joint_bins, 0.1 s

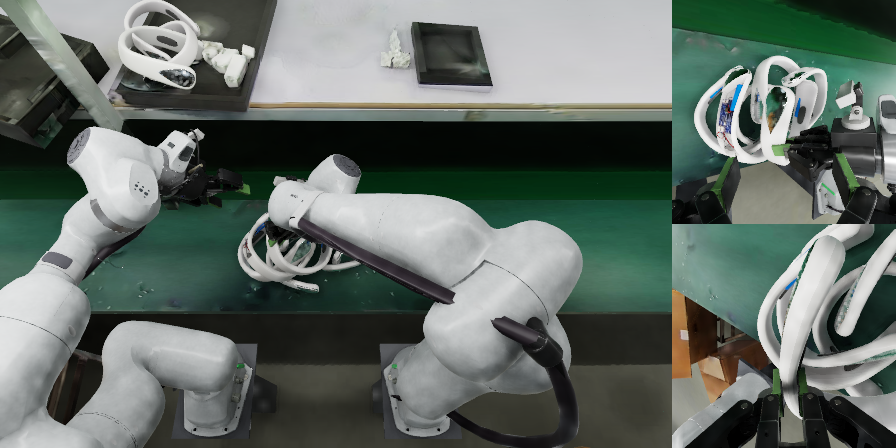R joints 45 -8 -2 -147 53 144 -17, 313 114 206, -11 54 -83, 28 -79 -55, 16. L joints -10 -47 14 -156 -25 121 7, 362 196 350, 22 -52 -83, 5 -84 54, 88. Camera -102 -48 1116, 46 0 -89, 0 -100 0

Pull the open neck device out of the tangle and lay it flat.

128 128 128 128 129 128 127 0 128 128 128 128 128 128 128 255
